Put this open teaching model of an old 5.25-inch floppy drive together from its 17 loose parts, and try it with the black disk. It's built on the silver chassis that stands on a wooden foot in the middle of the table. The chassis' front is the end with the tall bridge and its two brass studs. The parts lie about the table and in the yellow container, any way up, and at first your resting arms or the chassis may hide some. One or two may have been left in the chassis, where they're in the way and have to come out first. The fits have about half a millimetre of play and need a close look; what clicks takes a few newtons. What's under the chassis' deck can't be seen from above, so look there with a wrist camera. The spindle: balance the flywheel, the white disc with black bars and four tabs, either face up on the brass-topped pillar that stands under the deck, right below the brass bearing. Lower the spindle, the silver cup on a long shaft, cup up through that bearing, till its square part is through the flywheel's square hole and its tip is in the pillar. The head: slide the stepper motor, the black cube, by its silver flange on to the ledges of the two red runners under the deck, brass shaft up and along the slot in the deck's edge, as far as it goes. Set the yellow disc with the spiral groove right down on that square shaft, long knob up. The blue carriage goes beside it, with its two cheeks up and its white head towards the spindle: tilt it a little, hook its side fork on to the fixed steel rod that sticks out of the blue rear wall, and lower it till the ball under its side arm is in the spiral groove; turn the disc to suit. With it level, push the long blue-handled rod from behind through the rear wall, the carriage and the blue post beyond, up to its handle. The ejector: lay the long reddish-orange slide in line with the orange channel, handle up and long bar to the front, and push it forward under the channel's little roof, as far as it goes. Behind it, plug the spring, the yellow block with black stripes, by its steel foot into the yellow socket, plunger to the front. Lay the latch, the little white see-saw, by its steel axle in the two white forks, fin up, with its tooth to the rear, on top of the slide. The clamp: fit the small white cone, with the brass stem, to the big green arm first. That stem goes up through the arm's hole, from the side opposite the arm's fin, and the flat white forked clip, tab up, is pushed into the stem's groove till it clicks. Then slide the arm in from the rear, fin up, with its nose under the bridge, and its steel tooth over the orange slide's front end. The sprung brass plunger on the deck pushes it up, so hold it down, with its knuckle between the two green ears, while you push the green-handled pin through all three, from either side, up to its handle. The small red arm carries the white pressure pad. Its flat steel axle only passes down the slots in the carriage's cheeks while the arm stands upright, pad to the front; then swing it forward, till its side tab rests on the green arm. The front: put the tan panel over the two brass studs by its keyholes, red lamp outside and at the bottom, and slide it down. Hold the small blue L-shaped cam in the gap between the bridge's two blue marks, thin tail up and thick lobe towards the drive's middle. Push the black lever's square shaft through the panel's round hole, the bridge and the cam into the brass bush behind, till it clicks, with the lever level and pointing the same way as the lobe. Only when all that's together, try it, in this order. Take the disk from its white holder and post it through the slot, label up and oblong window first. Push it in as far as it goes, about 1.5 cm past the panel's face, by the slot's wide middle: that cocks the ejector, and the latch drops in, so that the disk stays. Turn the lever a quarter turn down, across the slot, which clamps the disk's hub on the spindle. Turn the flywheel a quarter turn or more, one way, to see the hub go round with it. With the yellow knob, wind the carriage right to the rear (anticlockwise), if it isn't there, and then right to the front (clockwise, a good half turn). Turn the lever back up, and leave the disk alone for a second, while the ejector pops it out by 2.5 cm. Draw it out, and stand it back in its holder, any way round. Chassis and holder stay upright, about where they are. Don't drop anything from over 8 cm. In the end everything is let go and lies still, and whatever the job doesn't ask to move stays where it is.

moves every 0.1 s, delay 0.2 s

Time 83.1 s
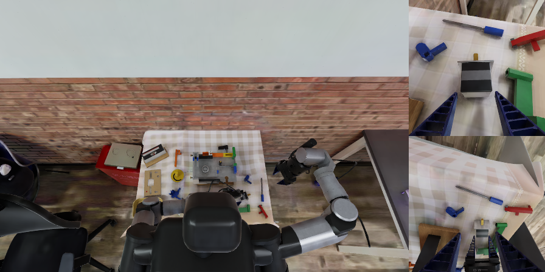C563 R595780326478597493531500405049e616695270 L551815308574563523529501404052e436757279

L505505501
L504505501
L502504500e502497506
L503503500e502496507
L503504501
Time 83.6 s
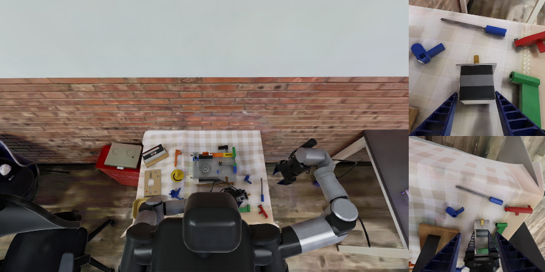C563 R595780326478597493531500405049e616695270 L553818308574563523529501404052e440757280

L502504501
L501502500500501499478
L500501499500501500478
L498502500501500501488
L498502500501500501489
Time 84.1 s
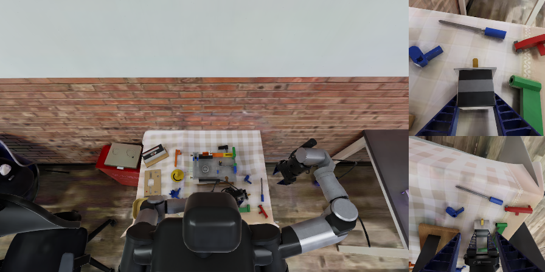C563 R595780326478597493531500405049e616695270 L555818309575563522528501404042e441756281

L498502499500500500489
L499502499
L499502499
L499502499
L499502499
